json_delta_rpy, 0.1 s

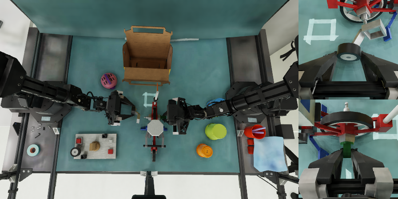R -76 -77 52, 1 63 -78, 100 -2 0, 11. L -42 83 39, -4 -81 -59, -100 5 1, 38. Camera -152 -1 784, 21 0 -98, 0 -100 0

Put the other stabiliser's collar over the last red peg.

{"right": {"grip": 0.00}, "left": {"position": {"x": -8.8, "y": 6.4, "z": 4.1}, "rotation": {"roll": 3.9, "pitch": 0.3, "yaw": -1.7}, "grip": 0.00}}
